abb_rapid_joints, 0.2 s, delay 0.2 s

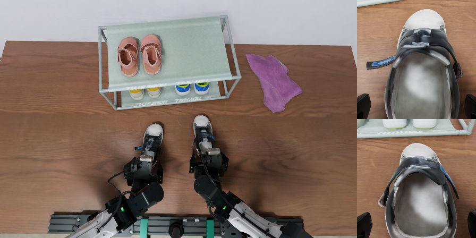R joints 51 81 9 36 39 26, 258 -101 60, 89 9 -45, 9 -100 -1, 88. L joints -58 66 11 6 -41 -36, 221 114 54, 82 -6 -57, -9 -100 -2, 87. Camera 150 6 848, 28 -1 -96, 2 -100 1
T_ROB_R: MoveAbsJ [51.3,81.5,9.4,36.3,38.6,26.0], vmax, fine, tool0;
T_ROB_R: g_MoveTo 87.8;
T_ROB_L: MoveAbsJ [-57.8,66.2,11.4,5.8,-40.7,-35.6], vmax, fine, tool0;
T_ROB_L: g_MoveTo 86.8;

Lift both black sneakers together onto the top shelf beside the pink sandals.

T_ROB_R: MoveAbsJ [47.8,103.1,6.8,63.0,37.8,20.9], vmax, fine, tool0;
T_ROB_R: g_MoveTo 88.5;
T_ROB_L: MoveAbsJ [-53.7,82.5,6.5,30.8,-37.6,-29.3], vmax, fine, tool0;
T_ROB_L: g_MoveTo 87.6;
